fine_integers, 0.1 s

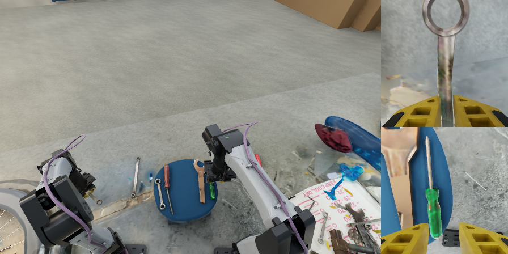R 220 -128 203, 3 2 -100, 8 -100 -2, 27. L 205 403 68, 0 0 -100, 85 -53 0, 10. Camera -88 -35 837, 67 1 -75, 3 -100 1
21971,-12780,20322,-31210,-1214,-480,2689,20453,40273,6828,27465,15168,10,1028

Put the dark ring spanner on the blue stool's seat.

23276,-15121,19788,-31361,-1618,102,3221,19839,36532,10685,27889,14313,-208,0
